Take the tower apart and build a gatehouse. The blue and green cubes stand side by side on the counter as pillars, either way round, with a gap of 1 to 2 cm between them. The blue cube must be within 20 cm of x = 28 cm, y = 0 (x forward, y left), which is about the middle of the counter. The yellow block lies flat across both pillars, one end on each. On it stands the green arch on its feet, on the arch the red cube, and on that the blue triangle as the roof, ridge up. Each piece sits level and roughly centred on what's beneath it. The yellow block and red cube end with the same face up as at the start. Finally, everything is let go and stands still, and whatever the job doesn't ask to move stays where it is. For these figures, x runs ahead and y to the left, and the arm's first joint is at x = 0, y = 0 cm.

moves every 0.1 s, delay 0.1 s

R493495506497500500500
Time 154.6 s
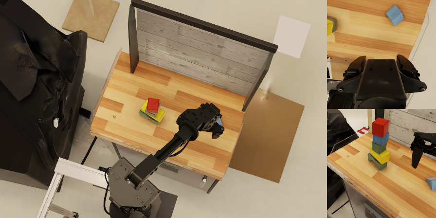C575 R521836323500600495401501516052

R485491509493499501500
R476483519489497502500
R469478525486496502500
R463475530484496502500
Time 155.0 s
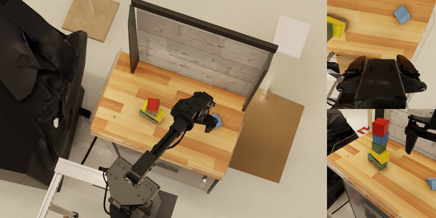C575 R513829329497599483402500518052

R459475531483496502500
R460476532483495502500
R461477530483496502500
R466483526486497502500
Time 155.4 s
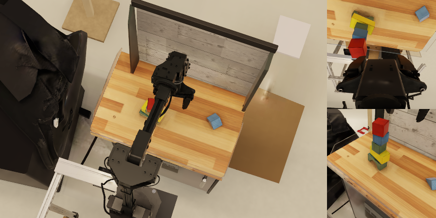C575 R498817341494592461401501516052

R470488521488497502500
R480501508492498502500
R489512498496498501500
R496511494
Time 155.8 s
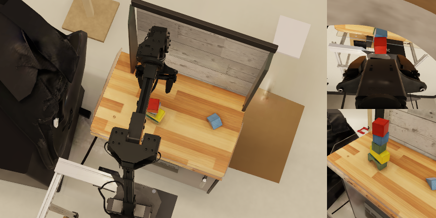C575 R491814346494588453401501514052

R497506495
R498504498
R498503498
R498503498
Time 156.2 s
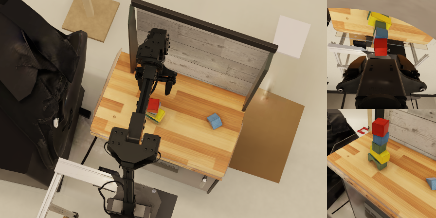C575 R491816345494587452401501513052

R498503498
R499502499
hold
hold
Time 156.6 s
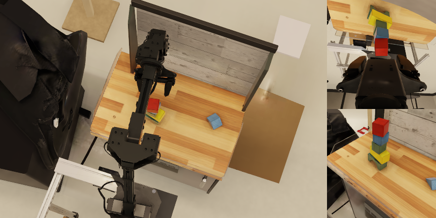C575 R490816345494587451401501513052

hold
R499508496
R498517491
R498522487
R498522486
R498517488
